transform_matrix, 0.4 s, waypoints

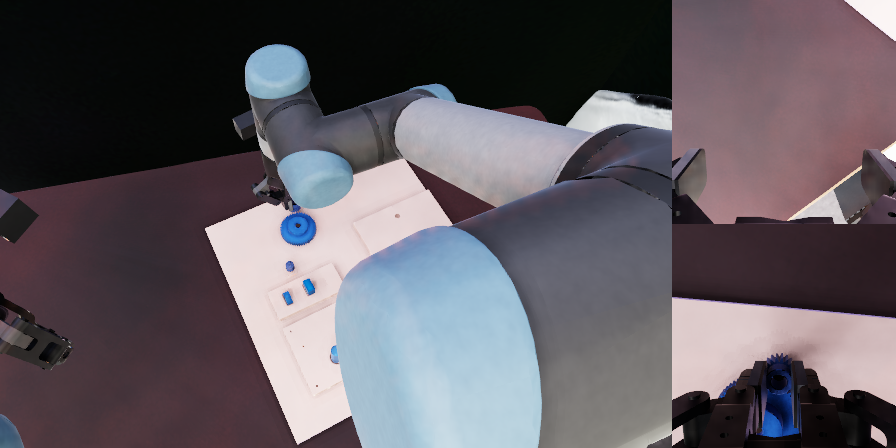R 583 -21 47, 0 0 -100, 34 -94 0, 14. L 331 254 319, 3 -3 -100, -64 -77 0, 85. Camera 143 4 759, 46 -11 -88, -22 -98 0
right matrix: 0.939 0.343 0.000 0.583 0.343 -0.939 0.005 -0.021 0.002 -0.005 -1.000 0.047; gripper: 0.014
left matrix: 0.767 -0.641 0.033 0.331 -0.640 -0.768 -0.029 0.254 0.044 0.001 -0.999 0.319; gripper: 0.085

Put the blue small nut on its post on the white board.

right matrix: 0.939 0.343 -0.001 0.582 0.343 -0.939 0.004 -0.021 0.000 -0.005 -1.000 0.044; gripper: 0.000
